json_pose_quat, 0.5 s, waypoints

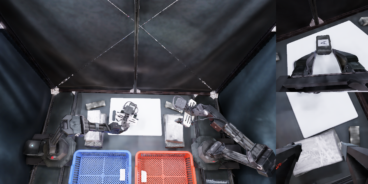R 170 -251 238, 18 44 -88, 93 -38 0, 60. L 263 27 20, 75 -27 -60, -34 -94 0, 58. Camera -211 -1 1255, 46 -2 -89, 1 -100 3
{"right": {"position": [0.170, -0.251, 0.238], "rotation": [0.137, -0.803, -0.542, -0.206], "gripper": 0.060}, "left": {"position": [0.263, 0.027, 0.020], "rotation": [0.076, 0.880, -0.156, 0.442], "gripper": 0.058}}

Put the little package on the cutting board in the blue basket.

{"right": {"rotation": [0.137, -0.803, -0.543, -0.205]}, "left": {"position": [0.262, 0.028, 0.030], "rotation": [0.056, 0.924, -0.165, 0.341], "gripper": 0.060}}
